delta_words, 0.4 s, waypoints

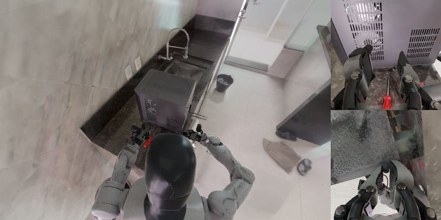R 165 1044 599, -87 8 49, -9 95 -31, 9. L -114 891 547, 46 -6 89, 89 -1 -46, 36. Camera 1101, 1 79 62, 100 -1 0

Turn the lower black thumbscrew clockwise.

R left 1 near 2 tipaway 0 open 24 L right 0 open 1
